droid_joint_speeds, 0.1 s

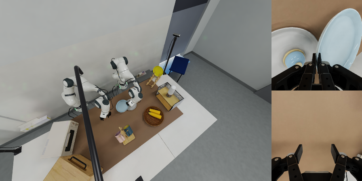R joints -76 -34 104 -111 15 112 19, 476 -93 112, 6 -33 -94, 9 -94 34, 69. L joints -12 5 4 -122 -27 109 35, 469 247 103, -30 -39 -87, -38 -79 48, 6. Camera 972 78 1283, -46 28 -84, 54 84 -2

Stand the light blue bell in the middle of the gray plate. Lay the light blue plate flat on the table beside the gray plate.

[-0.05, -0.04, -0.15, -0.05, -0.08, -0.15, -0.03, 0.21, -0.05, 0.33, -0.12, 0.22, -0.20, 0.06, 0.14, 1.00]
